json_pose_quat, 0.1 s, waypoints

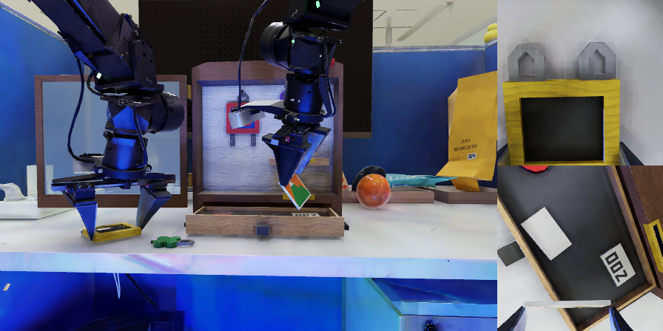R 437 -83 97, 36 10 -93, 84 -47 28, 52. L 429 178 16, 22 21 -95, 68 -73 0, 65. Camera -39 -17 124, 100 0 -3, 0 -100 0
{"right": {"position": [0.437, -0.083, 0.097], "rotation": [0.053, 0.838, 0.511, 0.183], "gripper": 0.052}, "left": {"position": [0.429, 0.178, 0.016], "rotation": [0.057, -0.919, -0.364, -0.140], "gripper": 0.065}}

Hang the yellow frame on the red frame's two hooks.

{"right": {"position": [0.444, -0.090, 0.119], "rotation": [0.018, 0.901, 0.383, 0.203], "gripper": 0.012}, "left": {"position": [0.427, 0.177, 0.037], "rotation": [0.056, -0.920, -0.361, -0.140], "gripper": 0.025}}
